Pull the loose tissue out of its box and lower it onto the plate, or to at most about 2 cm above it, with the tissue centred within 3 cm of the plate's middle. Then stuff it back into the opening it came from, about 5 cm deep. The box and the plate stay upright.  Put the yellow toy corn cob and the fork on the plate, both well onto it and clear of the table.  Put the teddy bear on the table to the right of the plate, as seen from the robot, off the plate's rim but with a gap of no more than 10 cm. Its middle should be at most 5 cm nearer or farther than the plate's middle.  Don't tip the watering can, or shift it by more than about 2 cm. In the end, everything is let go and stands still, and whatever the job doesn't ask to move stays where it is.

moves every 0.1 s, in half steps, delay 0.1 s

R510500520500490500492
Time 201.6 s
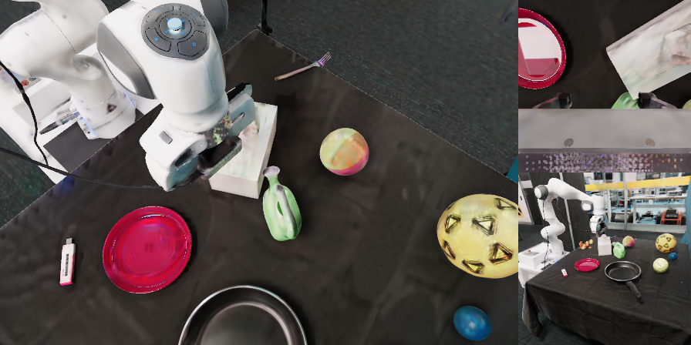C563 R480633325498600503431500428082e395551403

R518500543498480501492
R526500563498476501487
R524498564498474499490
R525500559499472498486
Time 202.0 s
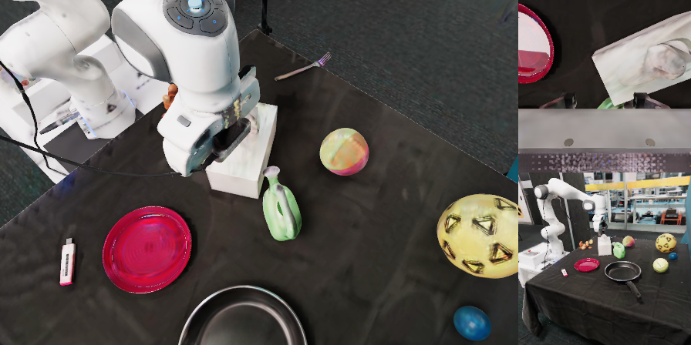C563 R485633336497600501445499417066e394551406

R527502559499472498490
R528502563499472498486
R526500563499472496490
R526502563499472496488
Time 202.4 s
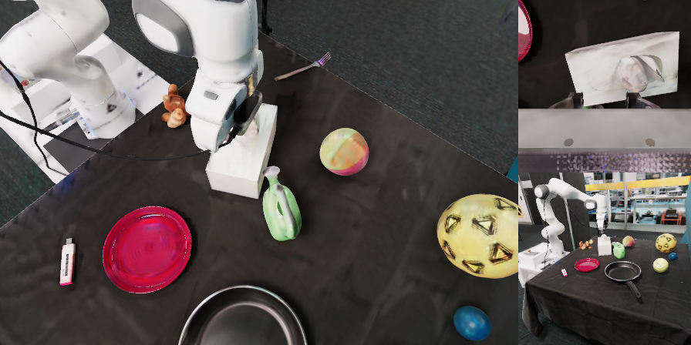C563 R492633351498600500466500406046e392551408

R525504561499472498492
R525514561499472498500
R523516552501476498500
R515514533501486498500
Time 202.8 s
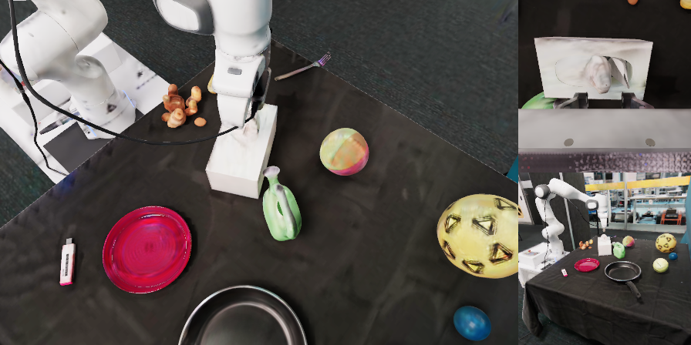C563 R496635362499600500484500401041e392551410

R510516520499488498500
R509522518499486498500
R510526520500488500500
R509518516500490500500
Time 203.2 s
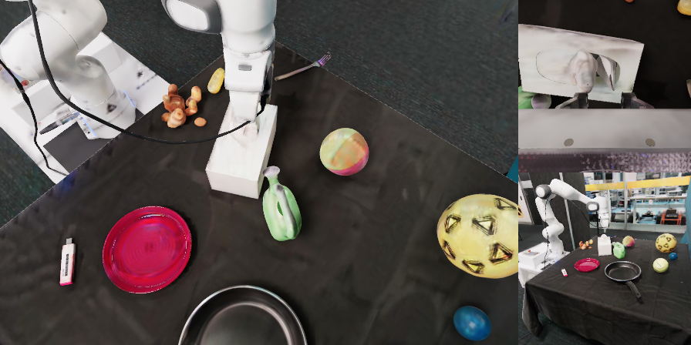C563 R498640367499600500493500400041e393551410

R506506507
R503506503499496498500
R501512502499494498500
R501516502499494498500
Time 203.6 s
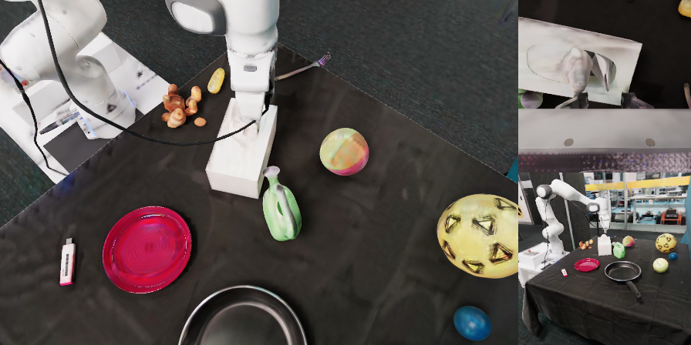C563 R499642368500600500498500400041e394551409

R503516503500494500500
R503514503500494500500
R502512501
R502506499
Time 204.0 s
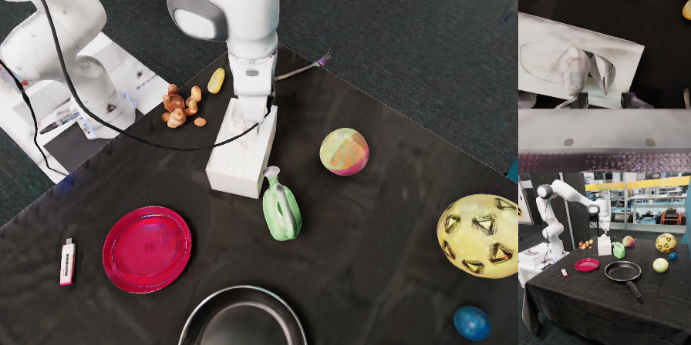C563 R499644368500600500501500400041e395551409

hold
hold
hold
R502516499
R499528498
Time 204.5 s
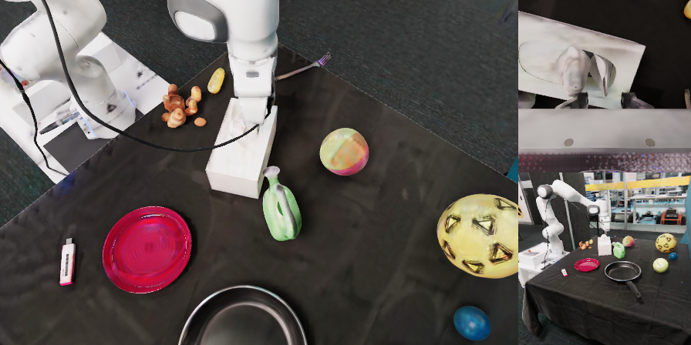C563 R499645368500600500501500400041e396551409

R499536498
R501526498
R500516500
R500514500
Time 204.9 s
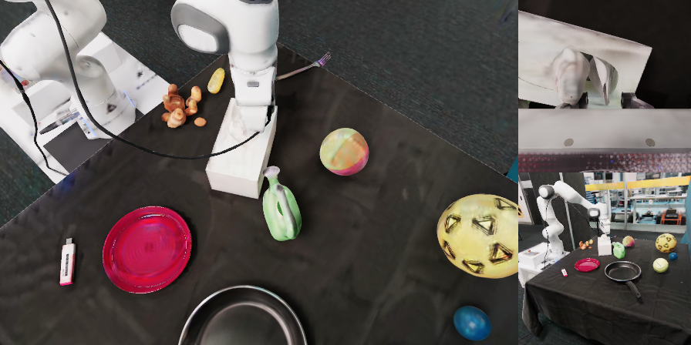C563 R499651368500600500501500400041e398551407

R500516500
R500516500
R500516500
R500512500
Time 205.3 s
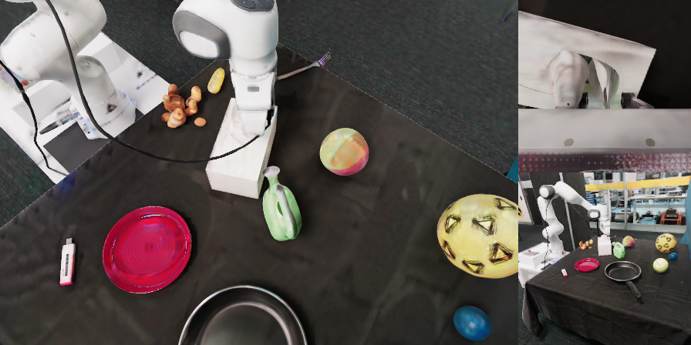C563 R499654368500600500501500400041e399552407

R500506500500500500465
R500500500500500500465
R500498500500500500480
hold
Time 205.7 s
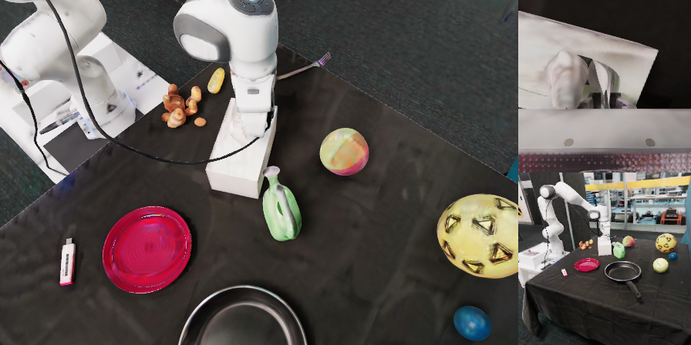C563 R499655368500600500501500400009e399552407

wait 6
R500476500
R500452500
R500412500
R498392501
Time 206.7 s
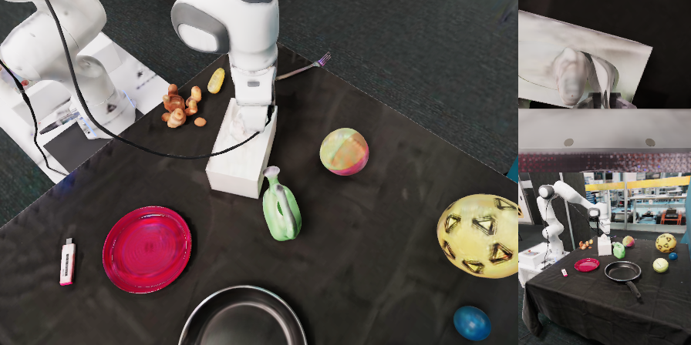C563 R499642368500600499501499400009e395551409

R500382500
R500384500
R496416493
R490444486
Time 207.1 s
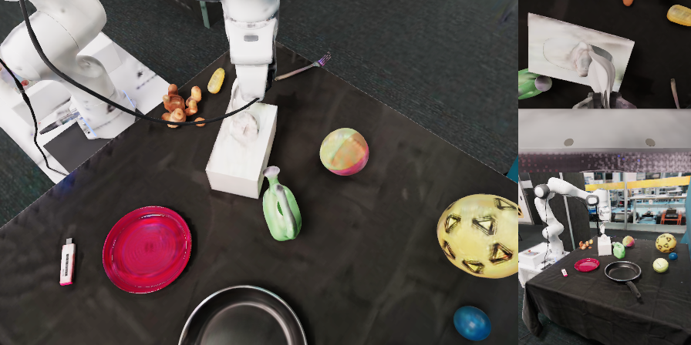C563 R498620367500600500501500400009e389551412

R479468470
R473470462
R463480450
R458492445
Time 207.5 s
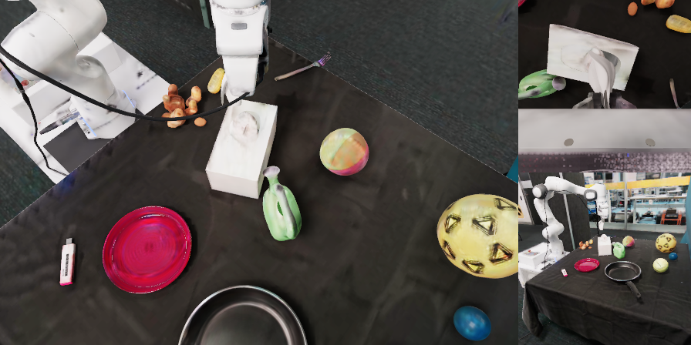C563 R493615360500600500501500400009e386551412

R460502445
R460504445
R460506447
R458510445
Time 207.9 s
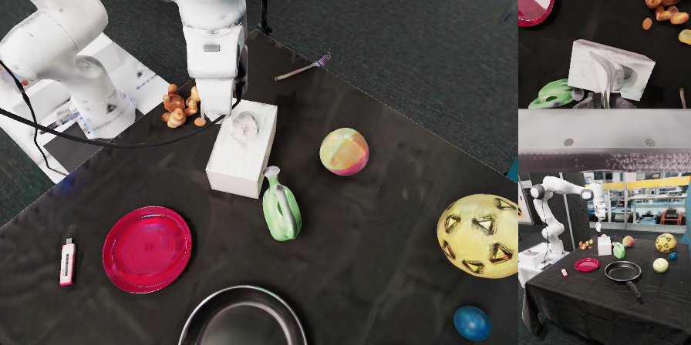C563 R484615348499600500501500400009e384551412

R460512445
R460512445
R460512445
R460516445
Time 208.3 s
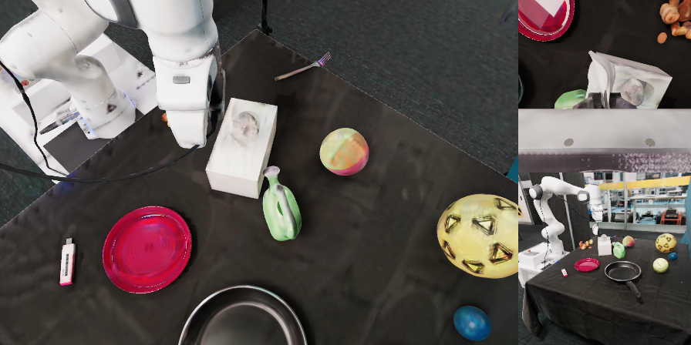C563 R474618335499600500501500400009e383551411

R462520444
R464522446
R464522446
R462524446
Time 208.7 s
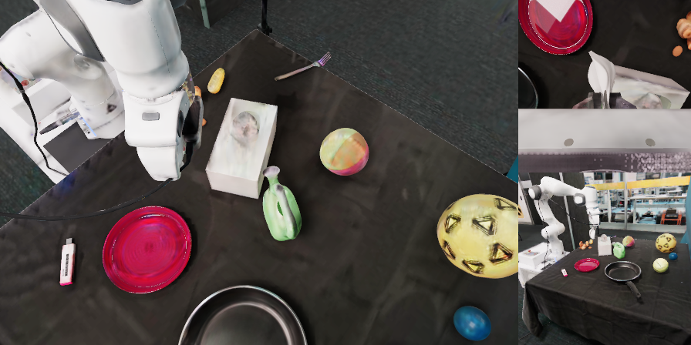C563 R467621325499600500501500400009e384551409

R462526446
R465532448
R467536449
R468538451
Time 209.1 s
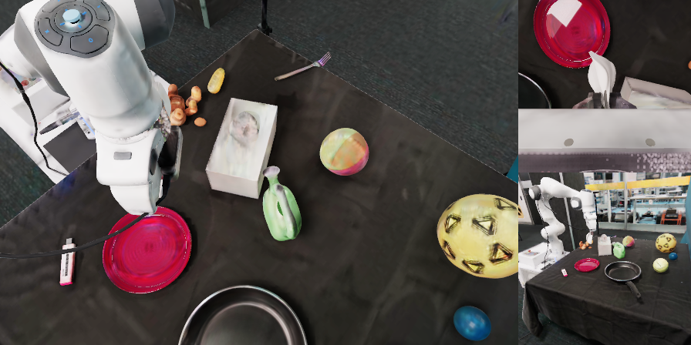C563 R458628313499600500501500400009e386551405

R468544453
R471548456
R472550460
R478556465
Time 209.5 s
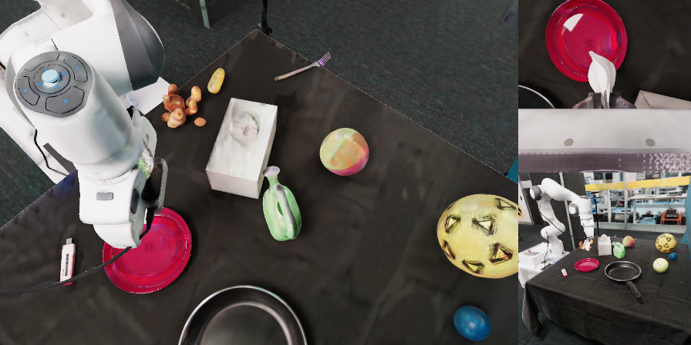C563 R452636306499600500501500400009e389551401

R481560470
R484564473
R488562480
R494552487
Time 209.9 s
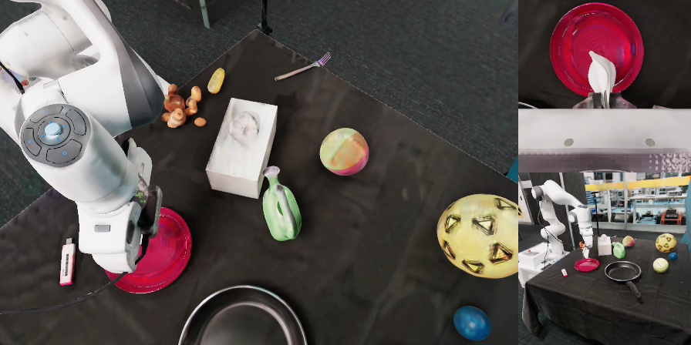C563 R448649300499600500501500400009e393552396

R498544494
R498534494
R498528494
R499522496
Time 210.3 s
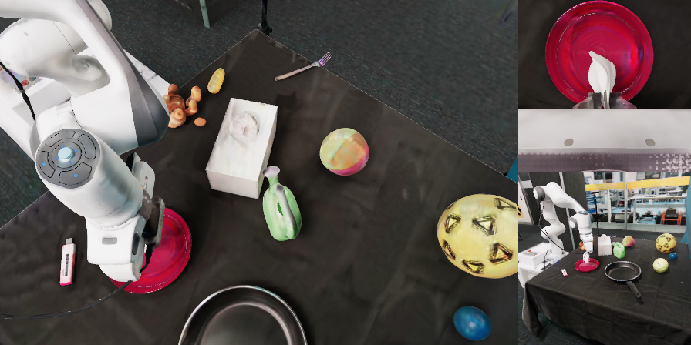C563 R448656299499600500501500400009e396553393

R499520498
R499518498
R499518498
R501518498
